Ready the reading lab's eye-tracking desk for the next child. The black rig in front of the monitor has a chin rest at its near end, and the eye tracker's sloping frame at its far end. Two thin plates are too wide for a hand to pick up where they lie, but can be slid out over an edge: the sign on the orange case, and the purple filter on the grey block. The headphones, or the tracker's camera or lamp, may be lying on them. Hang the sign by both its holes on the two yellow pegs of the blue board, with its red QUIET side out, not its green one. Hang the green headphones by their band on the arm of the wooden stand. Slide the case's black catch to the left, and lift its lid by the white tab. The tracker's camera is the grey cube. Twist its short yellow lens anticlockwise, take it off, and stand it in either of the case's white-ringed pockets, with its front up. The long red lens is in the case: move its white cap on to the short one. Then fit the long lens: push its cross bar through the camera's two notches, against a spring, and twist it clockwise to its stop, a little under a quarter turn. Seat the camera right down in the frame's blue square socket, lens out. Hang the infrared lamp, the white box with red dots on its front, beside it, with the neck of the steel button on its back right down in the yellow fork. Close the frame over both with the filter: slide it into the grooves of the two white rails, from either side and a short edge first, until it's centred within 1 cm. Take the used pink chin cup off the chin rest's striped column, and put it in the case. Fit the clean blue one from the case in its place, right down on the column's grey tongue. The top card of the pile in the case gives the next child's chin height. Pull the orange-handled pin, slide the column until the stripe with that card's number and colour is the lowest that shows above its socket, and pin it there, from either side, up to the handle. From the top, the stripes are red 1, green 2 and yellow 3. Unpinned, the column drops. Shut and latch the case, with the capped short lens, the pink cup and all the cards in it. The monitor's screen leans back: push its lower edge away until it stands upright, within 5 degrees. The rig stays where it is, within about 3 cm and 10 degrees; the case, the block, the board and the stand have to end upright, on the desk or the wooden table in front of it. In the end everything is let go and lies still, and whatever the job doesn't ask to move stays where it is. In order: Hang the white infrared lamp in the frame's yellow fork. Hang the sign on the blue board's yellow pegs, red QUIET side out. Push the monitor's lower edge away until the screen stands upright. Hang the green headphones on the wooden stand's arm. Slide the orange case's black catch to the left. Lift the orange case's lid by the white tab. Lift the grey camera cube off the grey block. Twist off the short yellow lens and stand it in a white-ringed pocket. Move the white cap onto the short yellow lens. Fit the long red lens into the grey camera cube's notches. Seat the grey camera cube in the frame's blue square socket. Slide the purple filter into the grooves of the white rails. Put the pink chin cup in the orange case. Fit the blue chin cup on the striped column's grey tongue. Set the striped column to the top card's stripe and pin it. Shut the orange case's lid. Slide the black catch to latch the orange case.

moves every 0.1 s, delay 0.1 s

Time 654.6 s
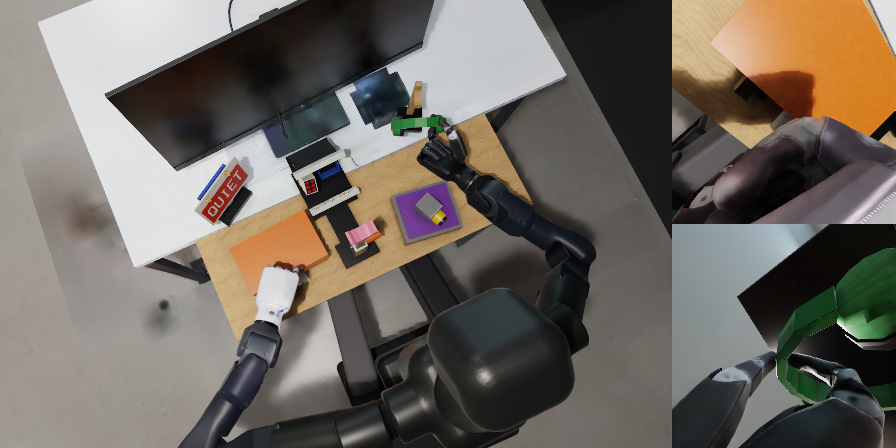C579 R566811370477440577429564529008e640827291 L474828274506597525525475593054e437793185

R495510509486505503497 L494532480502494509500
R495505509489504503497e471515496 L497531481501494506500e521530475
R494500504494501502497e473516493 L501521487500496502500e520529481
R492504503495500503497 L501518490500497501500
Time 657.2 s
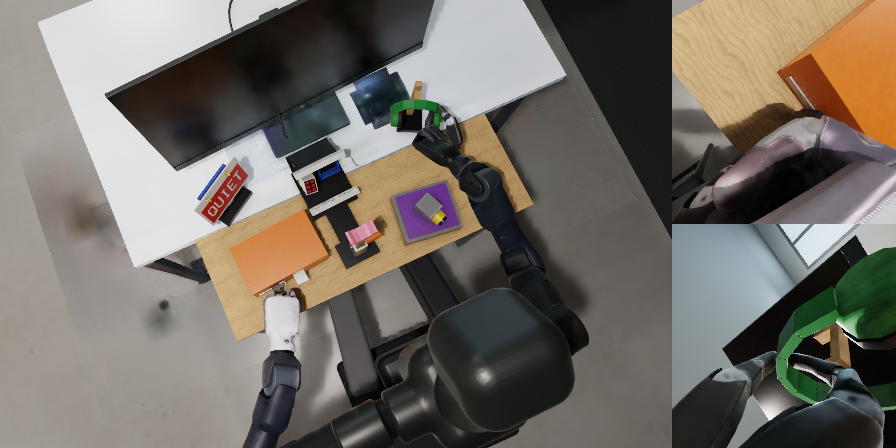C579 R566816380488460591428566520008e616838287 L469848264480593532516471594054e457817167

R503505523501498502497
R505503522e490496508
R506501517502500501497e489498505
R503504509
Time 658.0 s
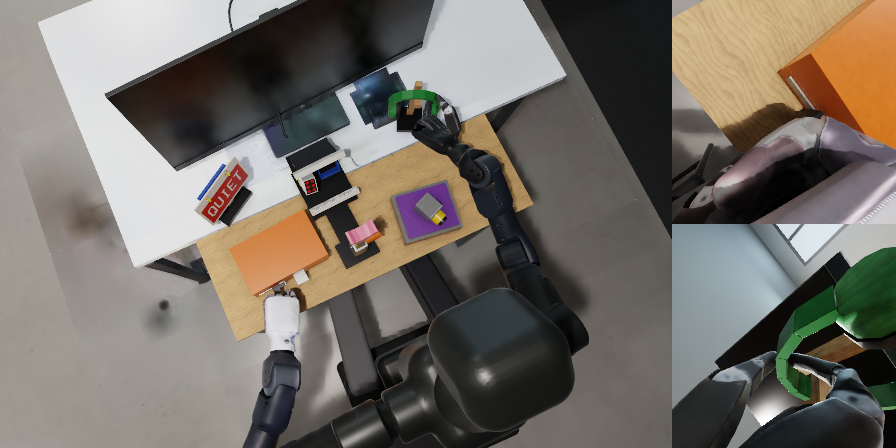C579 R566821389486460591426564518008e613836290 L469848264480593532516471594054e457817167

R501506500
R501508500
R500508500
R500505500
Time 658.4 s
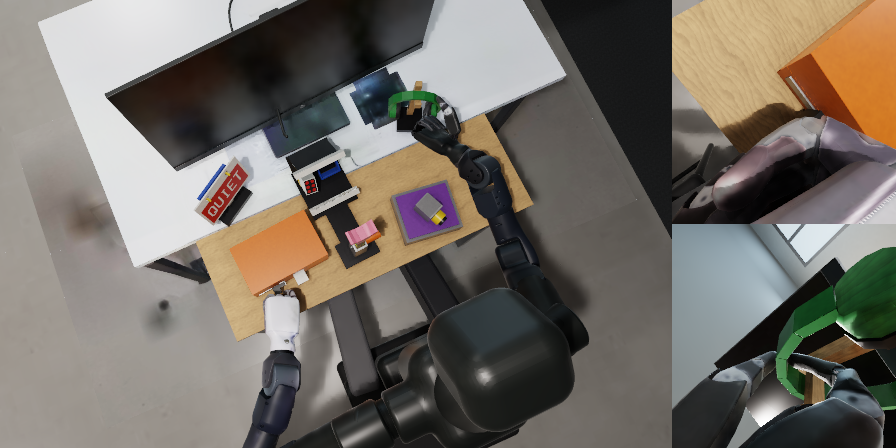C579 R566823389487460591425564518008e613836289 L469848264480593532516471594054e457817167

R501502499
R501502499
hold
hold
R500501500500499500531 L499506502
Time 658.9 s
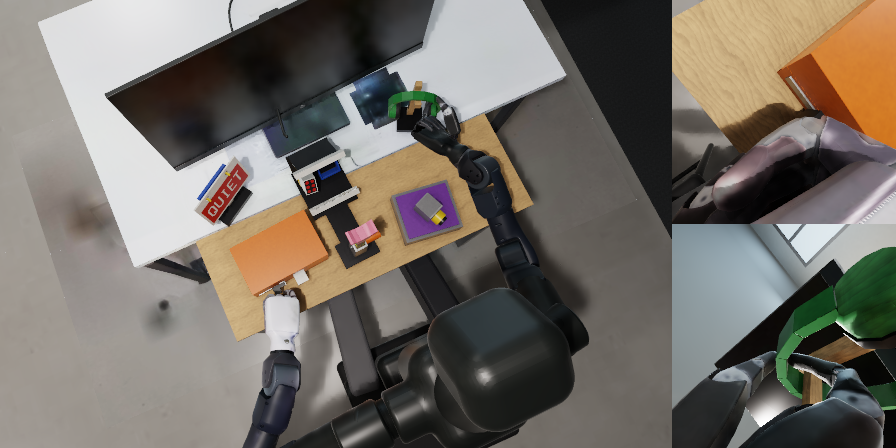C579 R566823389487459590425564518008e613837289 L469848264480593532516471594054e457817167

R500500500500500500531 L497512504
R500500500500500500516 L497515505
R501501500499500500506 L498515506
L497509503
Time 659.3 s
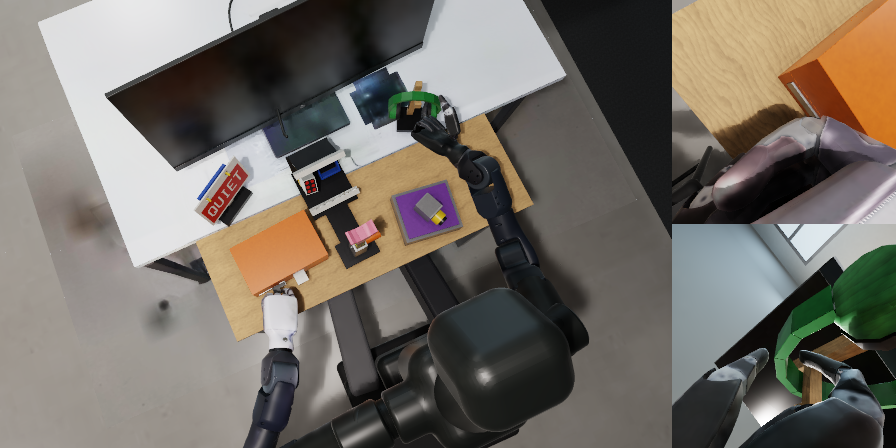C579 R566823389486459590425564518026e613837289 L468852265480593532516471594054e458819167

L495504499e504502497
R501502496 L491500494e501496492
R501504492 L486500492
R503509483 L485501491
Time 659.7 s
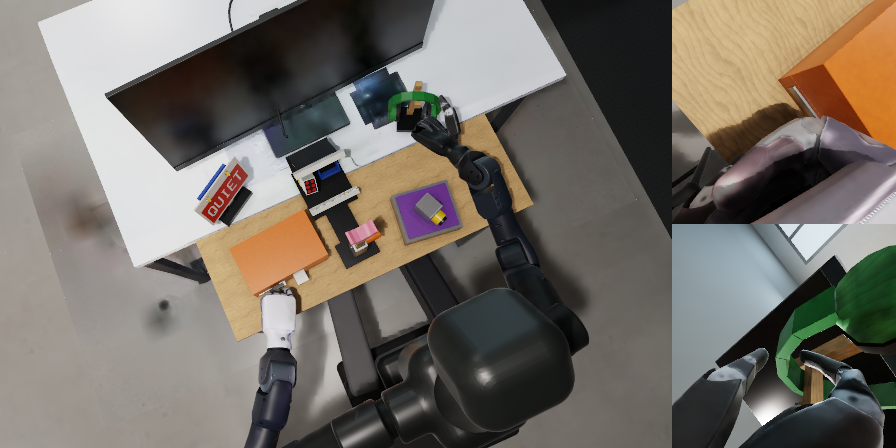C579 R566823388486458590425564518026e613837288 L466854265481593533517470594054e459819166

R504512478 L485501491
R504514478 L488501493
R502512485 L492501495
R501508493 L495501497
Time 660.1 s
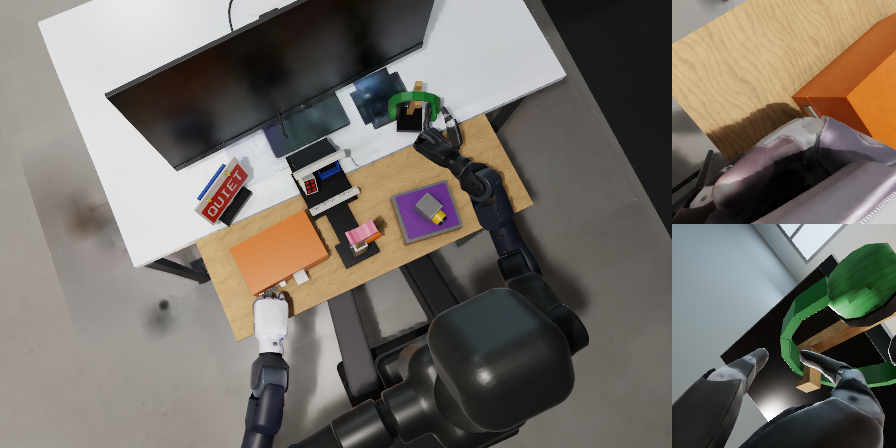C579 R568826382487458590425563518026e615840283 L462854262481592533517470594054e458816164

R500504497 L495500498
R500502499 L498496497
L500492497
L502491498
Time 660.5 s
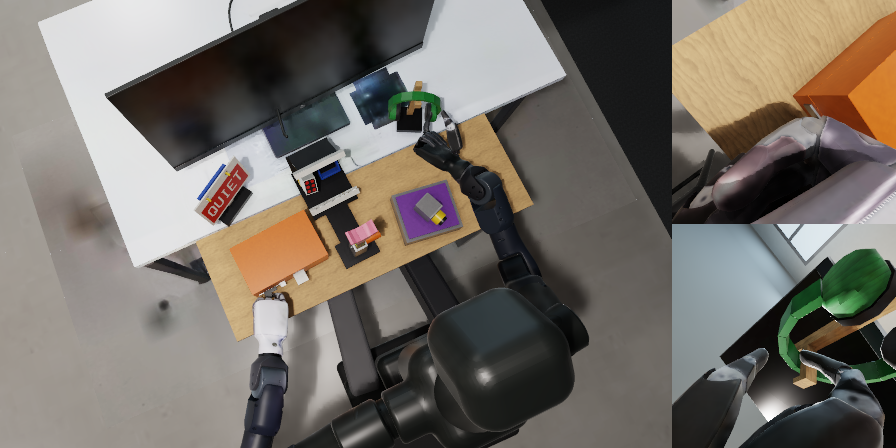C579 R568827380487459590425563518026e615841281 L463853262481593532517471594055e458815163

L501494499
L501494500
Re495502498 L502494499
Re495502498 L504492500
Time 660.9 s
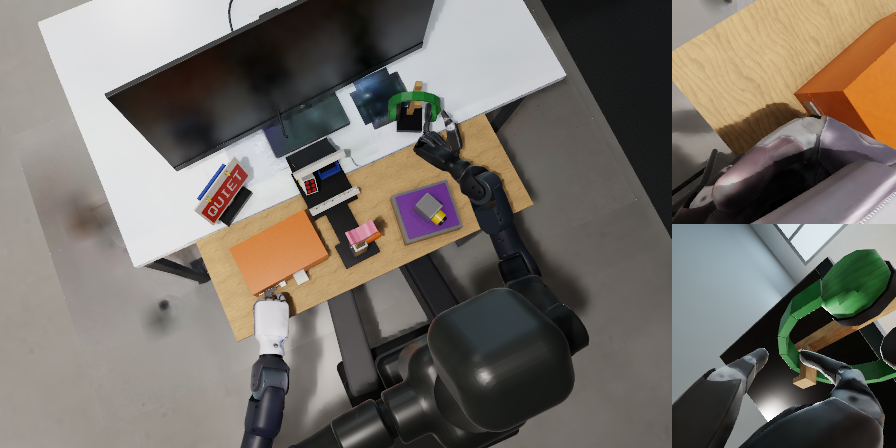C579 R568827380487459590425564518026e615841281 L463851261480593532517472594055e457814163

L504492500
L503493500
L501496500
L500498500
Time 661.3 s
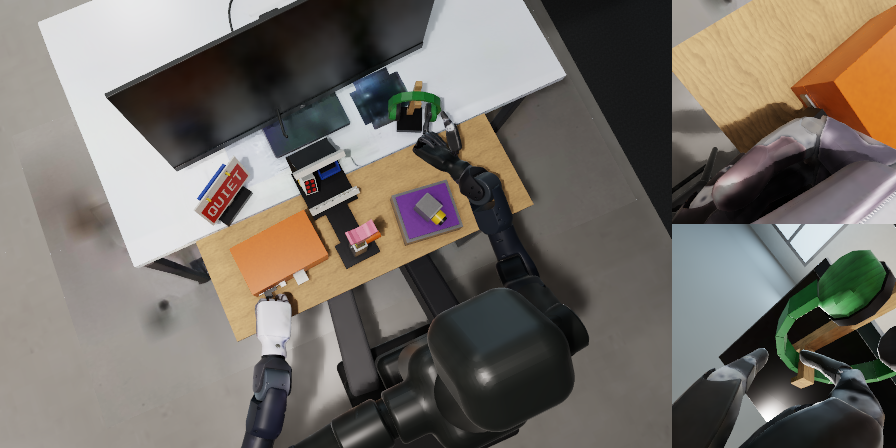C579 R567827380487459590425564517026e614841281 L464849261480593532517472594055e457814163

hold
hold
hold
hold
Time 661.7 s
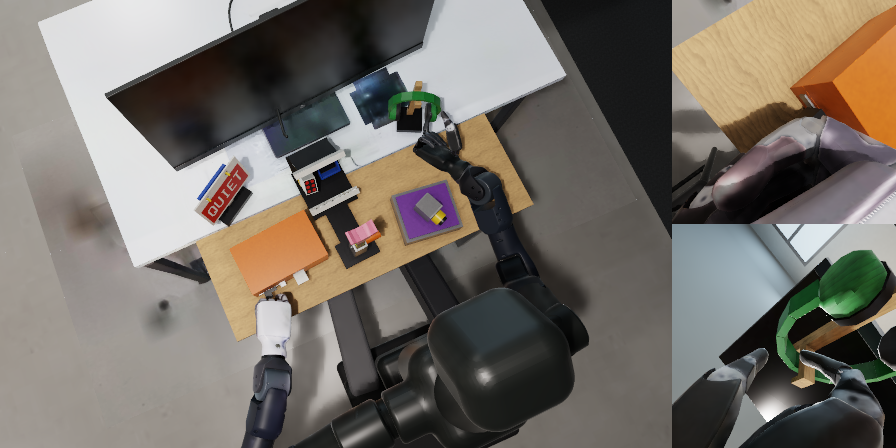C579 R568827380487459590425564517026e614841280 L464849261480593532517471594055e457814163

hold
R502494490505501496536 L503499503508499496482
R503489480509502492536 L506499506515499493482
R503482479511503489518 L506502504517498491494
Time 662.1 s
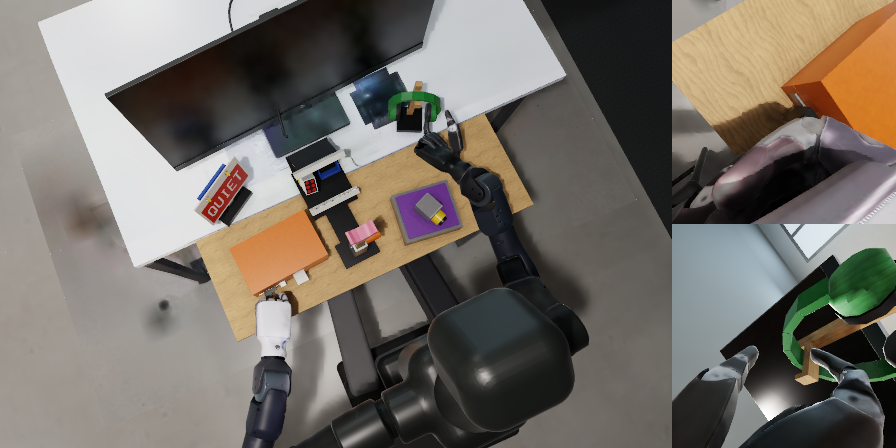C579 R568825378485456588428566521050e615842279 L465847263483590539516463592047e459815162

R503478484513504488505 L507505503516497490500
R503473487514504487500 L507504504517497491500e532524491
R503472488514504487500e501502496 L507504505517497491500e533525495
R504472488514504487500e500501496 L508504504517497490500
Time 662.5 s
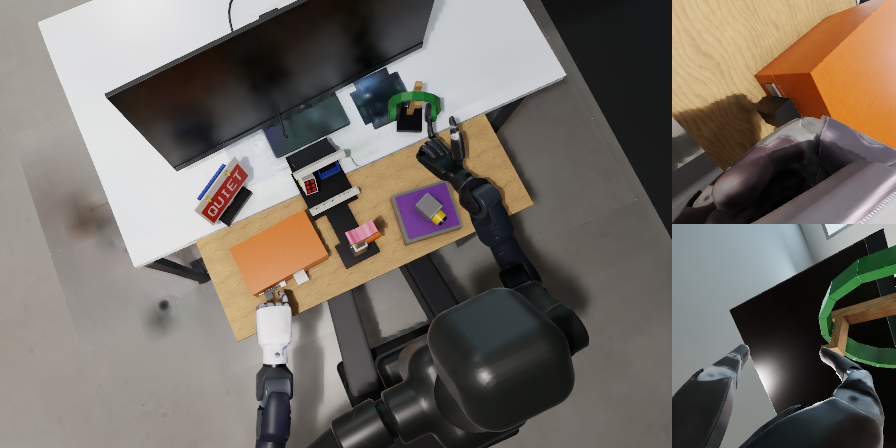C579 R568816372480443580442573538059e616843276 L467846265492579561508439579042e468822158

R503473488514504488500 L509504505517498490500
R501472487514503488500 L510504505517498490500
R500473487514503487500 L510504506517498490500
R502474488515503487500 L510504507517498490500
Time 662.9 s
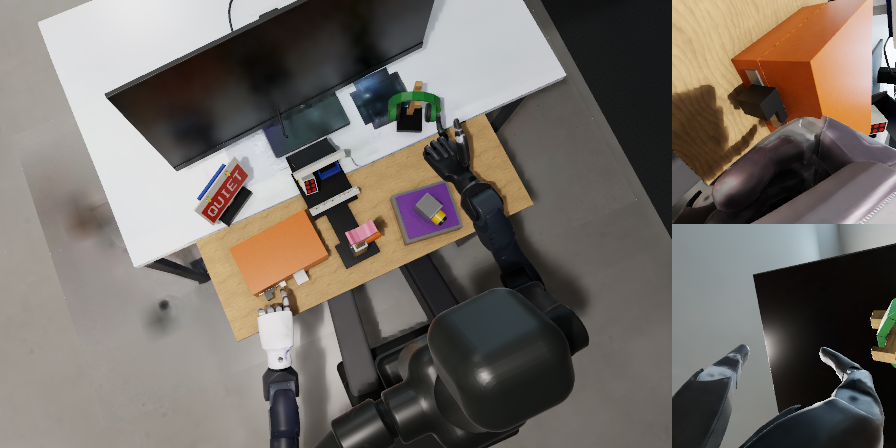C579 R569804367473432569459572555059e617843276 L470846267498561579497421561042e479830159

R502474488515503487500 L511504507517499490500
R501476487515503487500e506499501 L511502509518499490500
R498476486516502487500e506499500 L510502509518499490500
R497480485516502488500 L511502510518499490500
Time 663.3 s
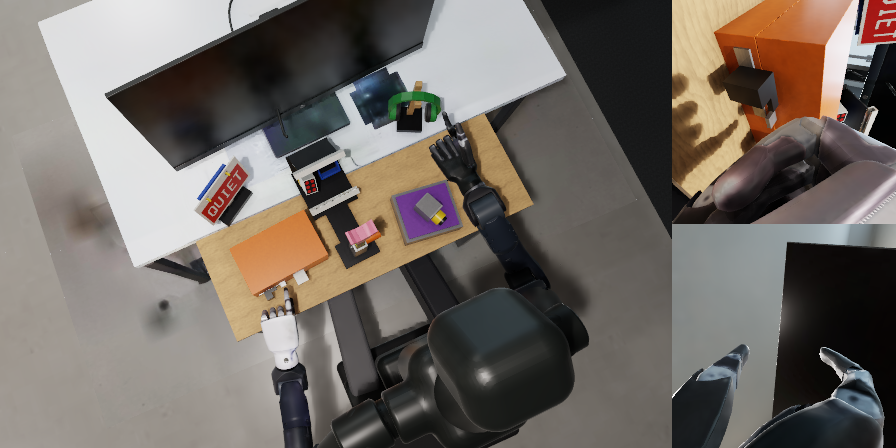C579 R569794362463425555475565572059e620842276 L473846269502539592485409539042e487837164

R496480485517502488500 L511501510518499490500
R493483484517501488500 L511501513518499490500
R493484484517501488500 L510501515517499491500e524519534
R492486483517500489500 L508501522511500494500e519516533
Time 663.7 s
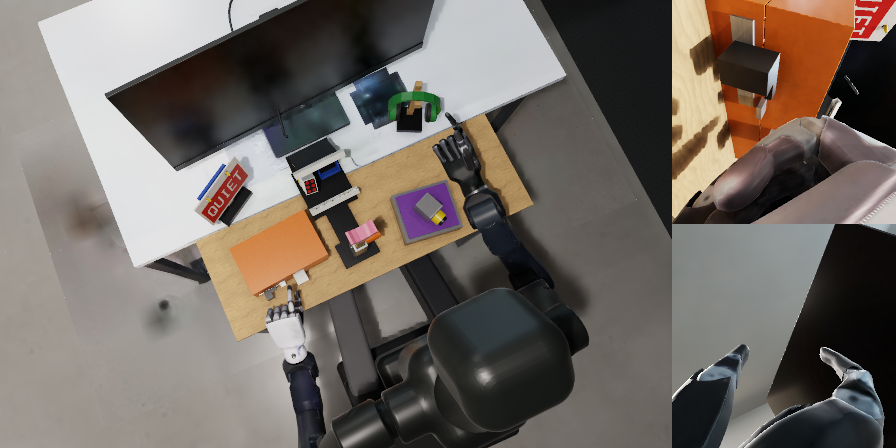C579 R568787356452422539489550586059e623842277 L476847272504515599473405515042e494844173

R491487482517500489500 L505501527505499497500
R490489483517500489500 L504493519
R489490483517500489500 L502486509
R491491485515501490500 L499476505
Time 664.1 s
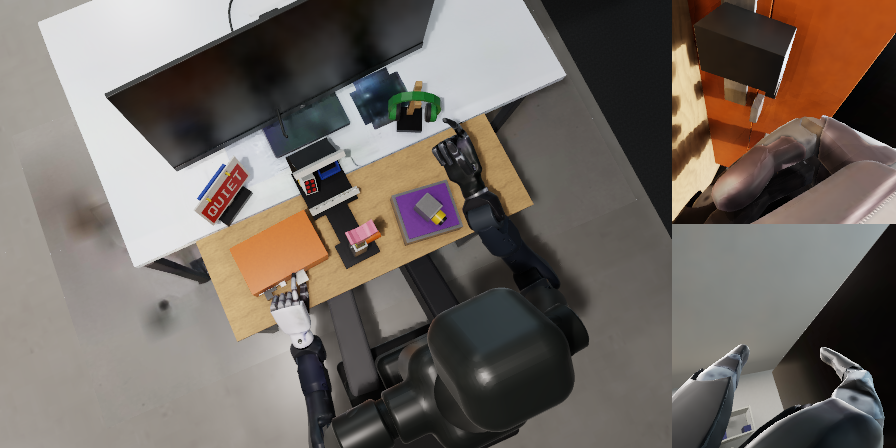C579 R563781349440423520496528596059e625841277 L478847280504508600467406509042e499848183

R493491487513500492500 L497464507
R494492489511500494500 L496461507503501501500
R494491489512500493500 L494462509503500501500
R493490488513500492500 L491461513503500501500
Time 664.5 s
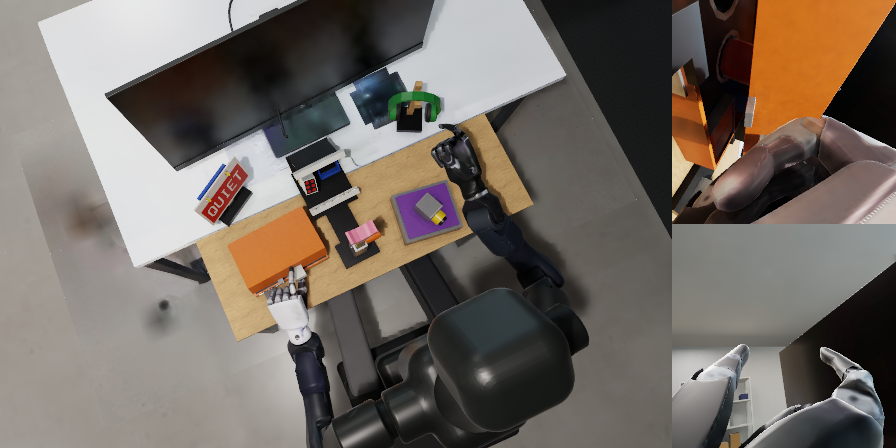C579 R560778344431428508499512599059e628839279 L477837283505510599467406511042e498847182

R495491489512500493500 L491463514504500501500
R494491488512500493500 L489465517503500501500
R493490487514500493500 L487466521
R494491488512500494500 L488468521503500502500
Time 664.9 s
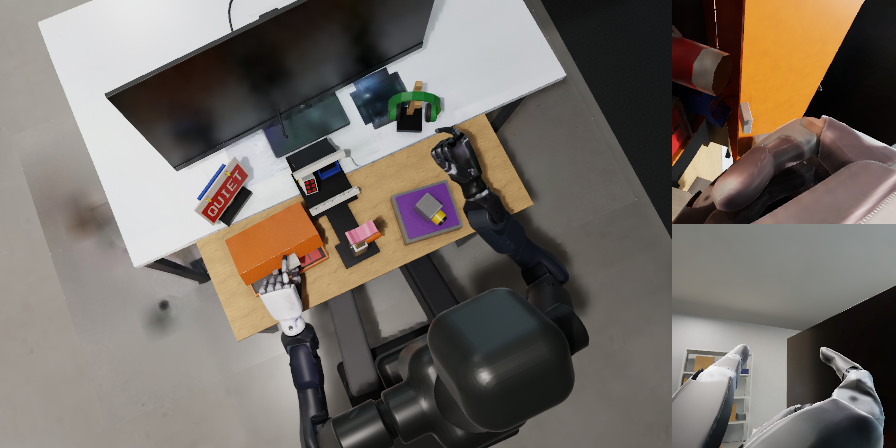C579 R557775339424435498501495600059e630838281 L474826289505510599467406511042e494847186

R494491488512500493500 L486471523503500502500
R493491487513500492500 L485474527503500501500
R494491488512499493500 L486475526503499501500e488499531
R494492486513499492500 L484479528
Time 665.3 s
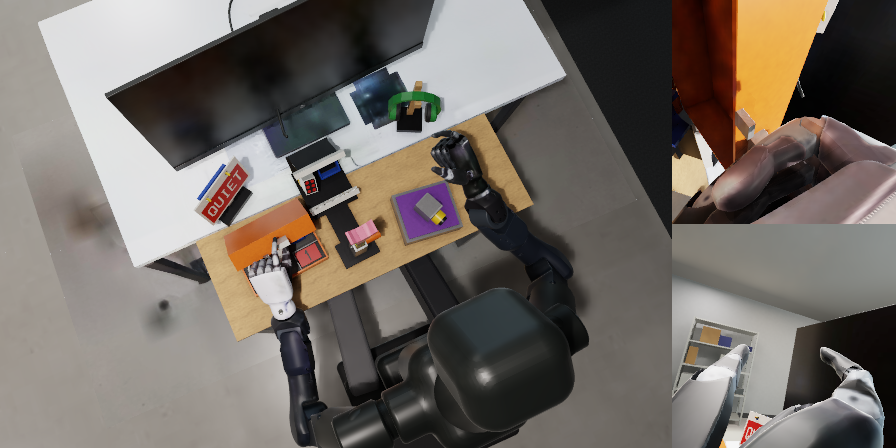C579 R555773335418444489501480598059e632835284 L469818298505510599468406511042e488847195

R494493484516499491500 L482482530
R496494487512499493500 L486486525
R496496487513499493500e505494505 L488489523
R494498483516499490500e506493506 L488492524
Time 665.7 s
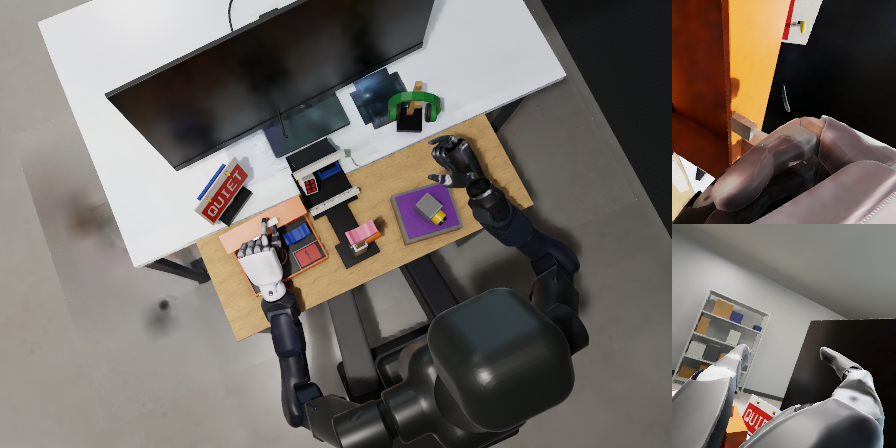C579 R552771330412456480498463593059e634833286 L463814308504509600468406510042e484846206

R495500482518498490500 L488493523
R497502482518498490500 L489495521
R498506483518498489500 L491497518
R498509483518497489500 L492498517
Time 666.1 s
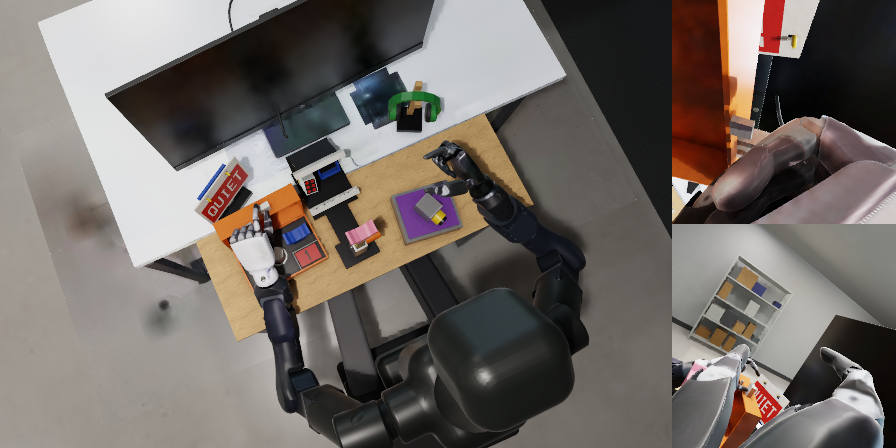C579 R550771323408474471490442581059e637830288 L458813316504508600468406509042e481844213

R498511483518497489500e509493502 L502495498
R498512482518497489500e507495501 L512492480501501499500
R500511483517497490500 L513495467500505494500
R501512483517497489500 L506501461498508489500
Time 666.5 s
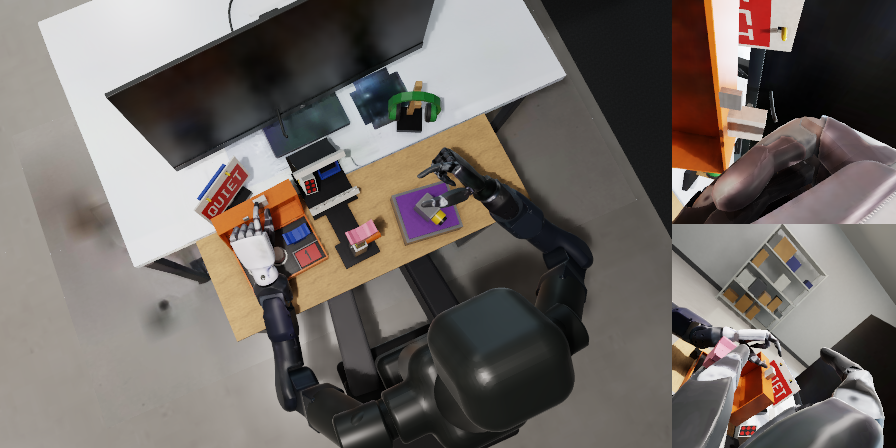C579 R549776315407496463478427564059e640827290 L460810314506506600467406508042e480844213

R501508490511499493500 L501502474498505494500
R501508489511498493500e504497501 L500502476498507493500
R500511483515497490500e503496502 L501501472498511488500
R500511481518497490500 L501501466498511487500
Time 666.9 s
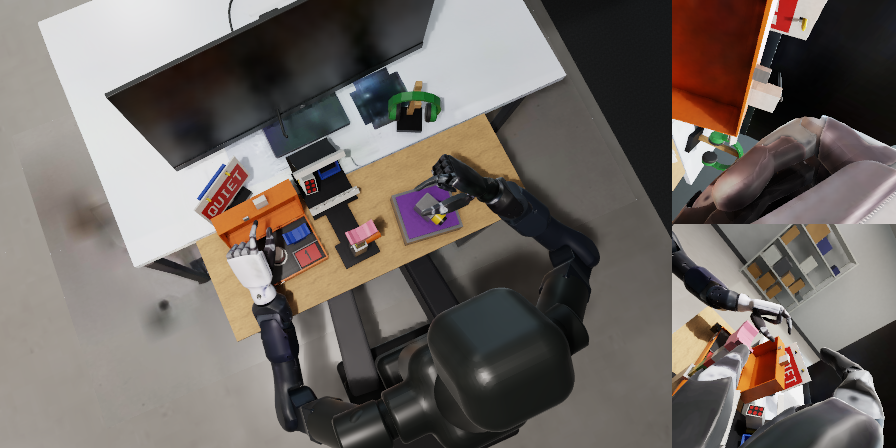C579 R548781311408514462467420550059e643825290 L460810303518507598454413514042e480844201

R500511480518496490500 L498501464497510487500
R500511481518496489500 L500501465497511487500
R500512481519496488500 L500501465498511487500
R500512480519496489500 L499502465498511487500e484481459
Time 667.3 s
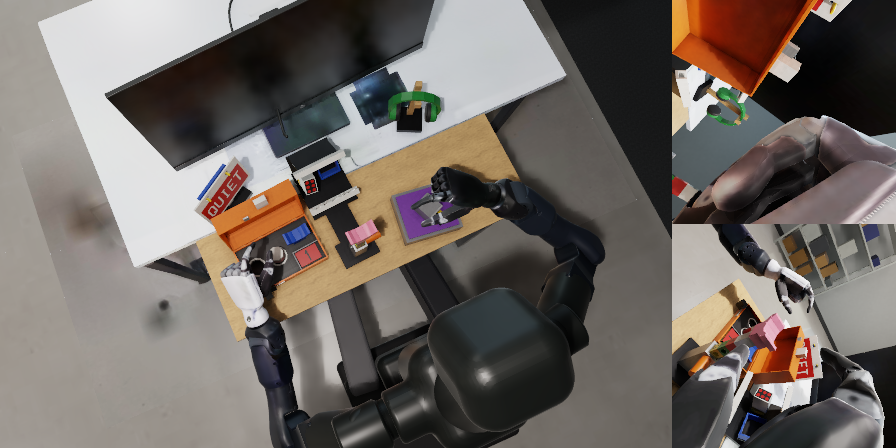C579 R548785305413535466455416529060e645822292 L460810290534503594439425525042e478841187

R501512480519496489500 L499502465497511487500e483477458
R502514483518496489500 L500502465496512488500
R502516486518495488500 L501502465496512488500
R504518490518495488500 L500502465497511487500
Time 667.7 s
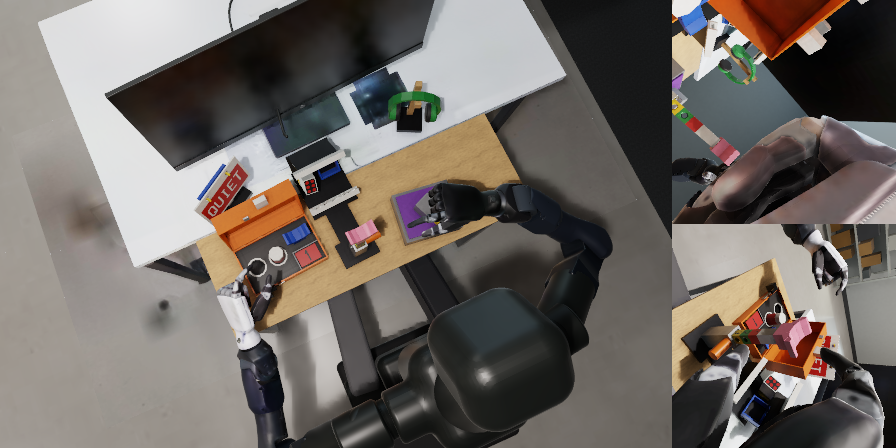C579 R548791298421555473442419506060e648817296 L459810277549496587430440537042e472834173

R505518493518494489500 L500502465497511487500
R507521499518494489500e526437524 L500503479497507493500
R509523504518493488500 L499503492
R515527513519494485500 L500500498e510508501
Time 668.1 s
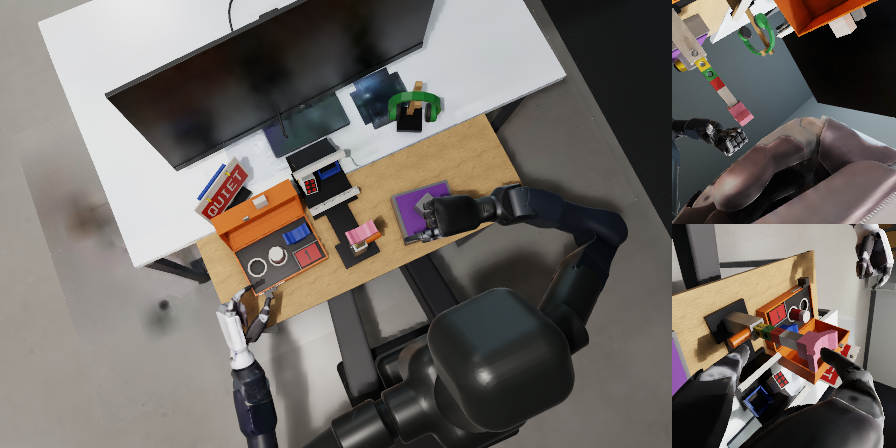C579 R548799295430569482433428483060e652804302 L459810267558492581427451548042e470827163

R515524519520494486500 Le513512503
R516524522519493487500e497421520
R516523525519492488500e490431517
R515521529519493488500
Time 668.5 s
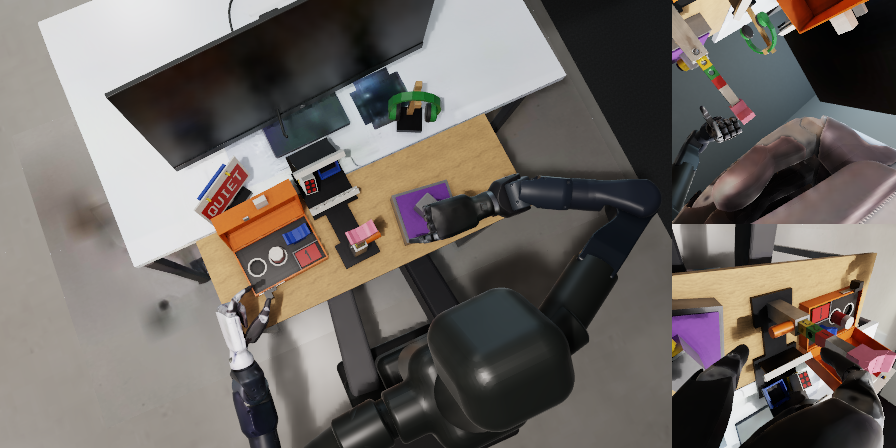C579 R554811300444583492425446461060e655776311 L459809267559491580428450548042e472829163

R512519529519493489500 Le511510504
R507510518512495493500 Le512511504
R507511516510495494500
R510520519513493492500e486482507
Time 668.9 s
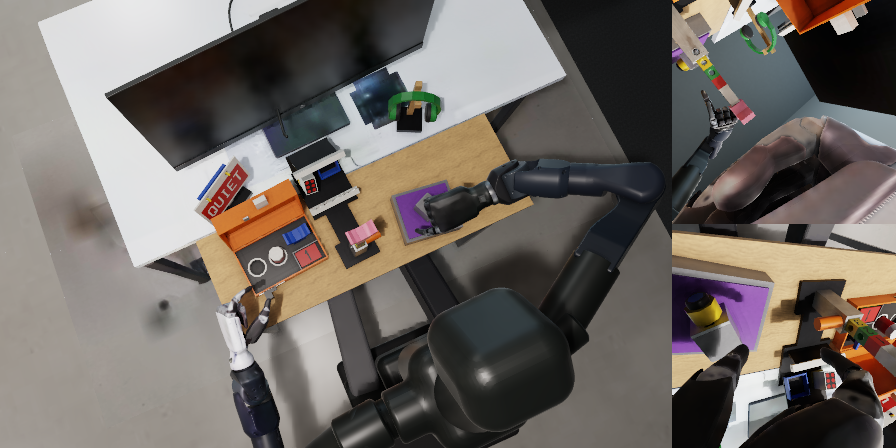C579 R558819309455589506424465445060e650763315 L459810267559491580428450548042e475831164

R508517514509495493500
R505513513509496494500 Le510509505
R506515514510495494500 Le512510506
R508518513509495493500e486489506
